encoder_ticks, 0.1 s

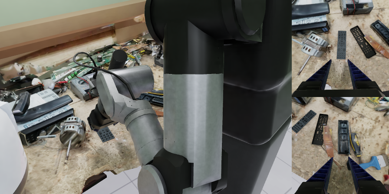R joints 9 -11 32 -135 5 85 -84, 276 -87 71, 50 20 -84, 40 -92 2, 51. L joints 11 20 -14 -135 9 79 81, 307 191 68, 53 -12 -84, -22 -98 0, 57. Camera -225 549 637, 57 -58 -59, -71 -70 0
2145,1925,2415,509,2102,3012,1091,51,2174,2273,1891,511,2156,2941,2970,57

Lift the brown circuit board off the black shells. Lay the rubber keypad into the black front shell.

2065,1932,2438,556,2084,3062,1122,50,2109,2271,1888,544,2167,2999,2967,56
